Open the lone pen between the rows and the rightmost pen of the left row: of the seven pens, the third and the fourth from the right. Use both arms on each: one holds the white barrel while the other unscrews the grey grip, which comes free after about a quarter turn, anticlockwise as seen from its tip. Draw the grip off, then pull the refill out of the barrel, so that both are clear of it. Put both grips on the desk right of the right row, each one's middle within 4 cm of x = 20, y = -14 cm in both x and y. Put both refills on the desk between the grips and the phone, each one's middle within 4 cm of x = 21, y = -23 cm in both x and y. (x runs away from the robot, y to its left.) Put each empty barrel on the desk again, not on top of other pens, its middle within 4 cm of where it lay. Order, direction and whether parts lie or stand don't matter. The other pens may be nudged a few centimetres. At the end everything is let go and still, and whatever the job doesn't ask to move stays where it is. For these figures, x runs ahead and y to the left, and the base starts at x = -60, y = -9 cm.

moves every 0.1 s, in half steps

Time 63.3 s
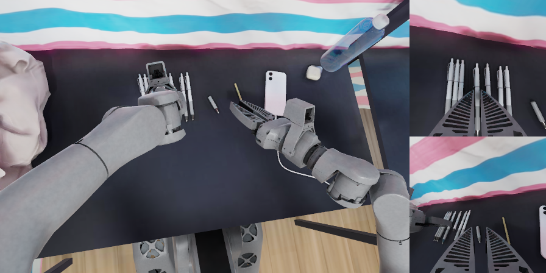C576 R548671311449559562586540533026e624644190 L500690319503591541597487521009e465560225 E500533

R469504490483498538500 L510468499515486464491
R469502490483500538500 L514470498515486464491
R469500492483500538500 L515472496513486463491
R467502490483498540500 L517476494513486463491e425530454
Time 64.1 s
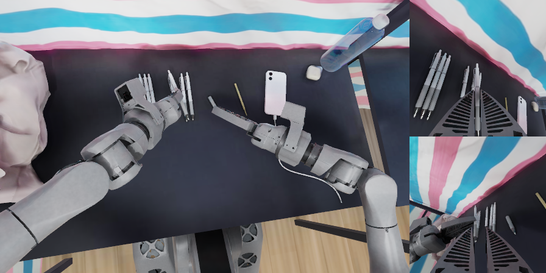C576 R534670305418533547547586520026e619646188 L510677318538569562570435529009e437567208 E500533

R476504495486500528500 L505484493510488471491
R480502495489500523500 L503488492507492477491
R486500498494500513500 L501496496504494486491
R486502498494500511500 L500494498504494488491
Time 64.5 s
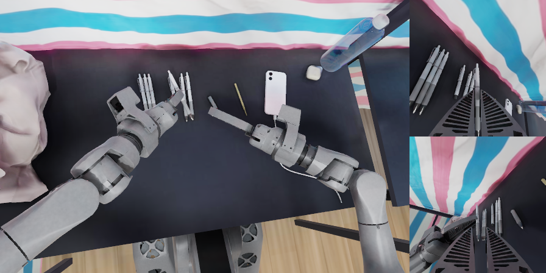C576 R531670304414524545534593515026e617646188 L510674317544560567560425529009e433571203 E500533

R484500498496498514500 L504490501504496486491
R484500498494498513500 L500492498502496486491
R488502500494500511500 L500492498502496488491
R484500498494500511500 L502492498504496488491
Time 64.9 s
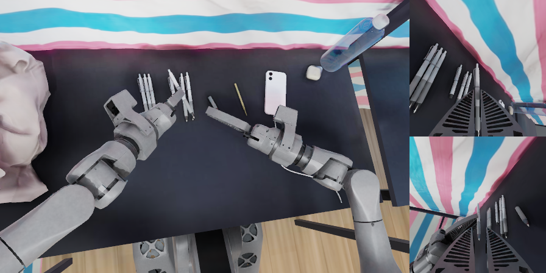C576 R529669304412518544525596512026e615646189 L511672317547554570552420528009e431573201 E500533

R485502494494498511500 L502492498504494486491e488522484
R488502496497498508500 L500498498501496492491e492520487
R492502499 L499510494
R494504497 L501508496
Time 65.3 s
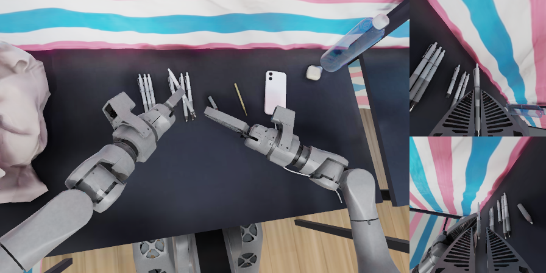C576 R528669304411514544521597510026e614646189 L511670317547551571548417528009e430575199 E500533

R494504497
R494506497
R494506497
R498504500
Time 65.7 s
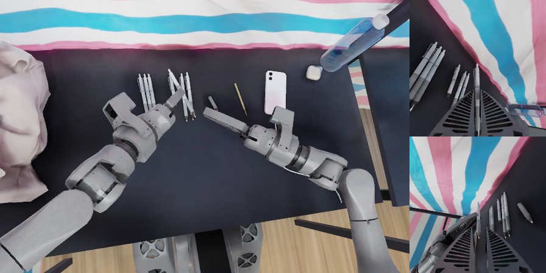C576 R527669303411515543521597510026e614646190 L511671317548552571548417528009e430575199 E500533

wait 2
R472506510500500502500
R447508521497500504500
R448502527
R460498529
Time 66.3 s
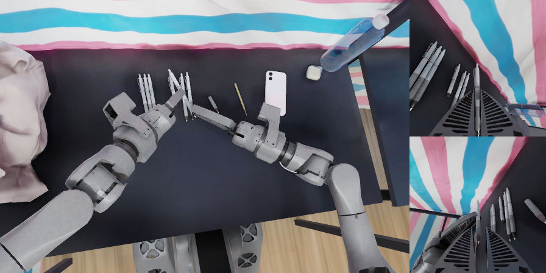C576 R519671305411514542520598509026e609646193 L511671317548552571548417528009e430575199 E500533

R475500521
R484498516
R494498511502502500473
R499498508502502500474
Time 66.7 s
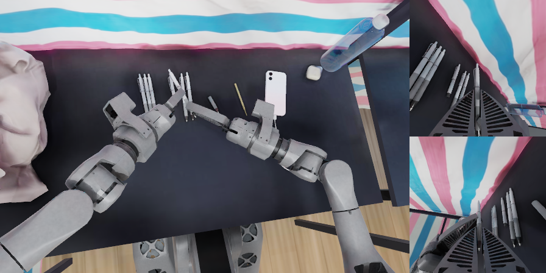C576 R515671308411514543519598509011e607645195 L511671317548552571548417528009e430575199 E500533

R501500504500502500489
R501500504500502500490
R501500504500502500490
R503500504508500485490
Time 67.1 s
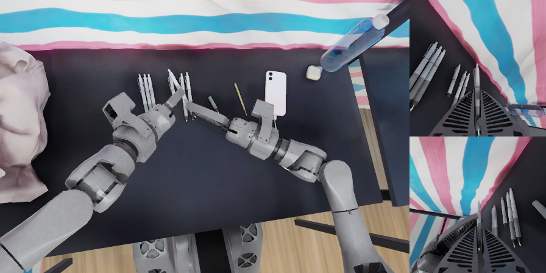C576 R515671308411514543520598510011e607645195 L511671317548552571548417528009e430575199 E500533

R503500504516500470490
R504498503521502464490
R502498502523502465490
R502498502521502464490
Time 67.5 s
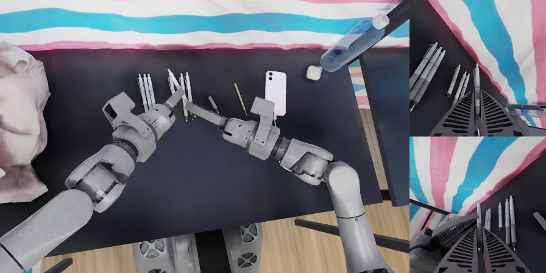C576 R515671308416530546544587523011e609646192 L511671317547552571548417528009e430575199 E500533

R502496502521500464490
R502496502521500464490
R502496502521500464490
R502496502523500465490
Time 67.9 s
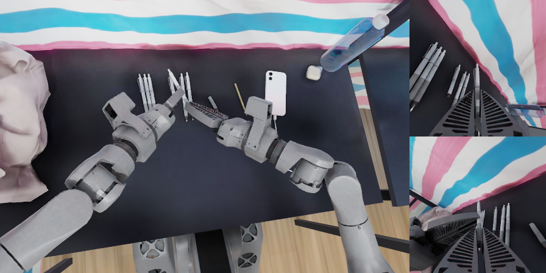C576 R515671308425542551562572533011e610646191 L511671317547552571548417528009e430575199 E500533

R502496502523500465490
R502496502521500464490e485500504
R502494502521500462490e483500508
R500494502521500462490
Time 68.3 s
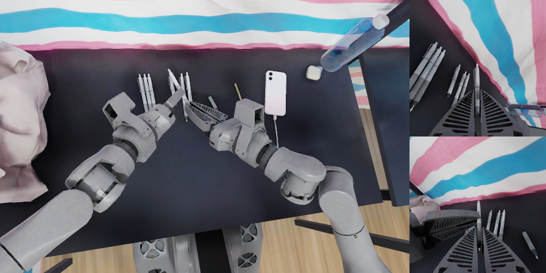C576 R516671308438553559579544543010e608646192 L511671317547552571548417528009e430575199 E500533

R500494502521500464490
R500494502521500464490
R500494502521500464490
R498494502521500464490
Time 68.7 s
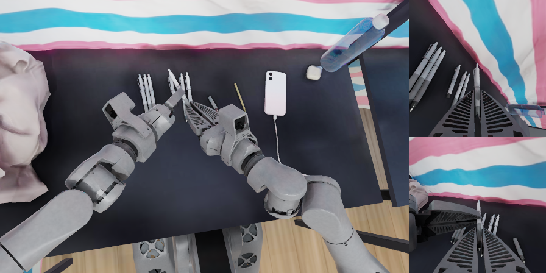C576 R516671308453558567587517547010e605646194 L511671317547552571548417528009e430575199 E500533

R498494502521500464490
R498494502521498464490
R498494502521498464490
R505494491513500478490
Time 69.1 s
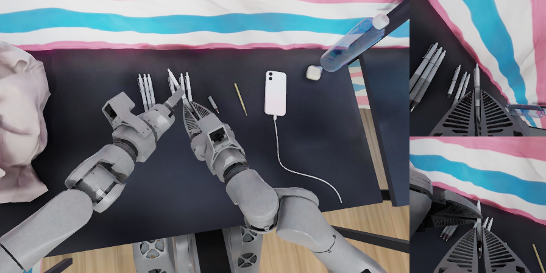C576 R516671308466558574587490548010e602645196 L511671317547552571548417528009e430575199 E500533

R511494479505500495490
R522496457
R530498439
R535500432
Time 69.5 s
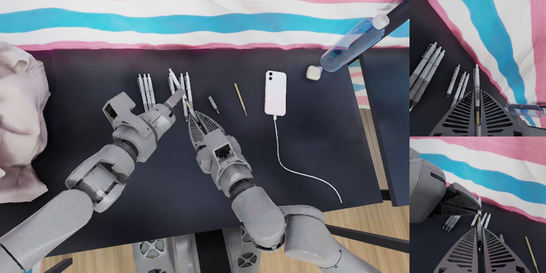C576 R520670299467557576587487548010e606647190 L511670317548551571548417528009e430575199 E500533

R537502432e521518436
R552512477496500499490e525508465
R558520518492500501490
R559516538494502503490
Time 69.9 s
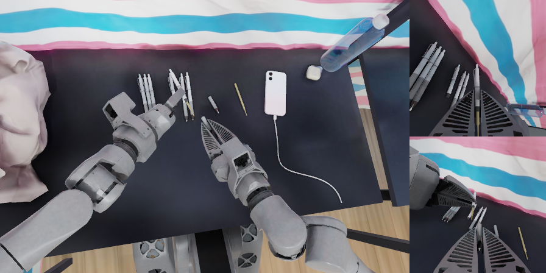C576 R529671297466558574587490548010e611648185 L511670317548551571548417528009e430575199 E500533

R550520547494502503490
R545520556494502503490
R542516560494502503490e541478542
R538518564496502503490e541476544
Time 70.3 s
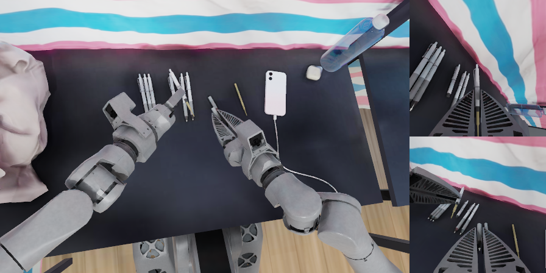C576 R537676306464561571587495548010e618645190 L511671317548552571548417528009e430575199 E500533

R539522572496502503490
R530526563
R528532560496502503490
R523544556493500505490
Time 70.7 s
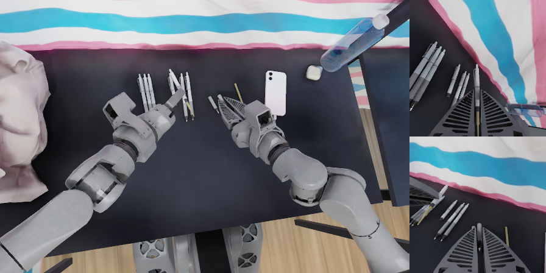C576 R542683317463563568587499549010e621642197 L511671317548552571548417528009e430575199 E500533

R521542551496502503490
R514528532
R505518511
R500512502
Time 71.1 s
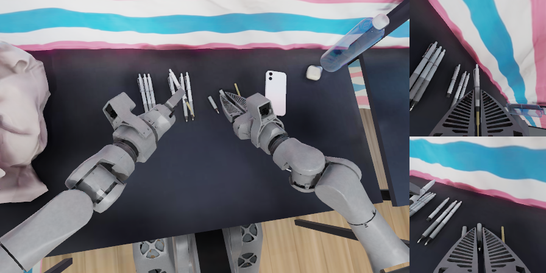C576 R544688322463563568588501548010e622641199 L511671317548552571548417528009e430575199 E500533

R500512500
R502512500
R502510498
R502506498500500500514
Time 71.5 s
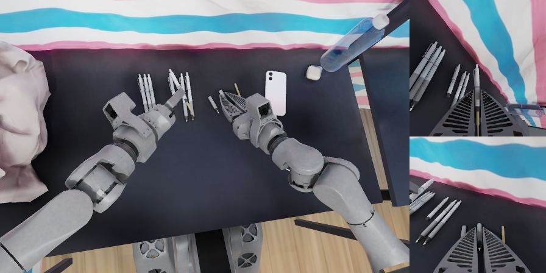C576 R544689323463563568588501548011e622641199 L511671317548552571548417528009e430575199 E500533

R500506498500500500509
R500504498500500500507
R500504498
hold
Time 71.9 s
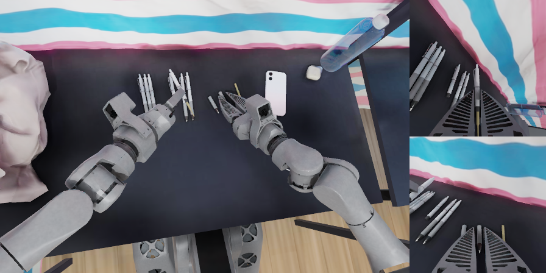C576 R544689322463563568588501548018e622641198 L511671317548552571548417528009e430575199 E500533

hold
R502486498
R503472494
R497440475
R487420458502500502500
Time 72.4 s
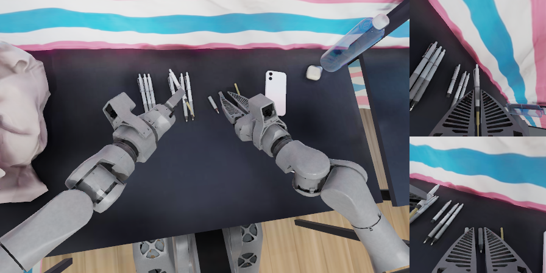C576 R544684320463563568588501548018e622641198 L511671317548552571548417528009e430575199 E500533

R464422441504498503506
R451434431504498503506
R446450436504500503508
R449460447504500503505
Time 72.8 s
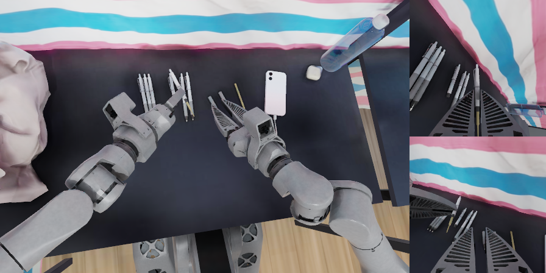C576 R535669308462560570588500547024e616644194 L511671317548552571548417528009e430575199 E500533

R450468449
R442476454502498502505
R434484463502498502505e462508495
R441488472e468504498
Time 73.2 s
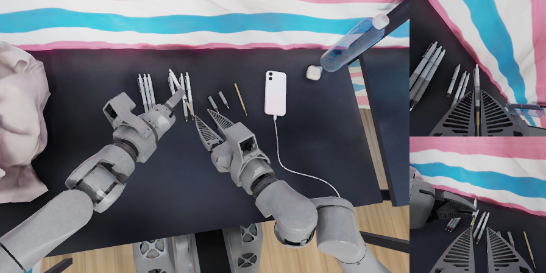C576 R523665299461559571588501548028e609646191 L511671317548552571548417528009e430575199 E500533

R461496505
R476510525
R486514532
R488512527
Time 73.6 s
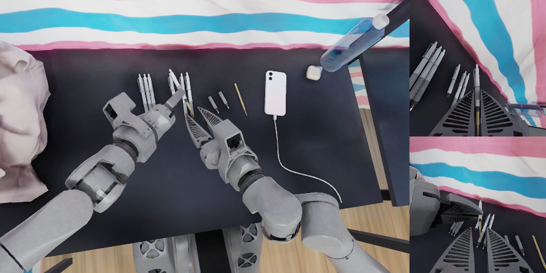C576 R518668302460559571588501548028e606646193 L511671317548552571548417528009e430575199 E500533

R491508521502500500496
R494506517
R496504516
R496504516
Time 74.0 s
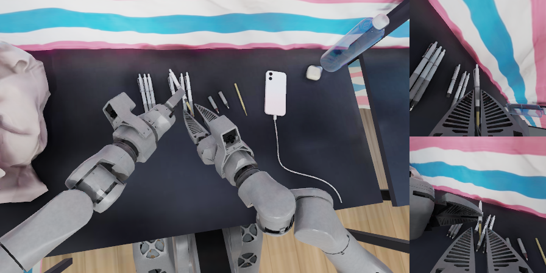C576 R517670305460558571587501548025e606645195 L511671317548552571548417528009e430575199 E500533

R496502514
R496502512
R494502511
R494502511
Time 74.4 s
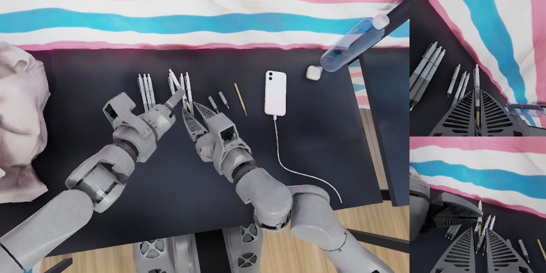C576 R516671306460558571587501548025e606645196 L511671317548552571548417528009e430575199 E500533

R497498508
R499496504
R499496504
R497496504
R497496504
hold
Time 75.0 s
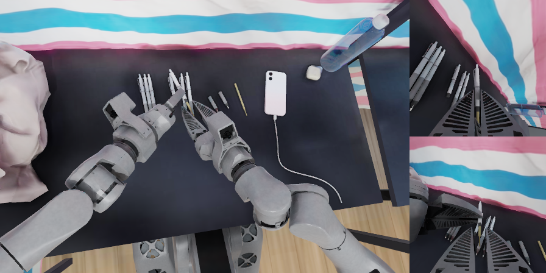C576 R516671307460558571587501548025e606645196 L511671317548552571548417528009e430575199 E500533

hold
hold
hold
R500500500500500500475
R500500500500500500475
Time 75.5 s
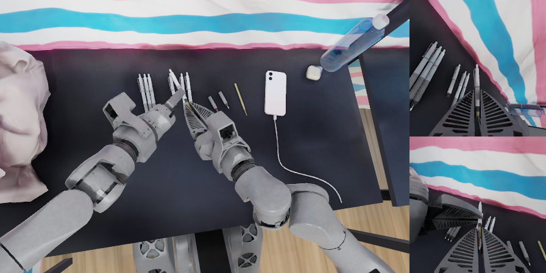C576 R516671307460558571587501548006e606645196 L511671317548552571548417528009e430575199 E500533

R500500500500500500492
hold
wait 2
R508500489
R513500478
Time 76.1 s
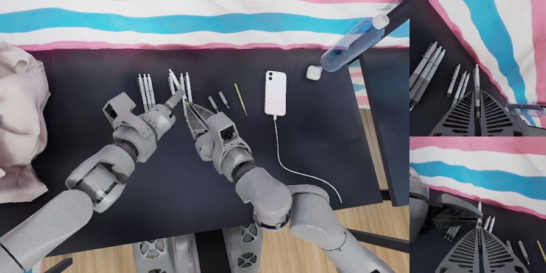C576 R516670307460558571588501548004e606645196 L511671317548552571548417528009e430575199 E500533

R524502455
R535504438
R530506445
R530510445e517514450
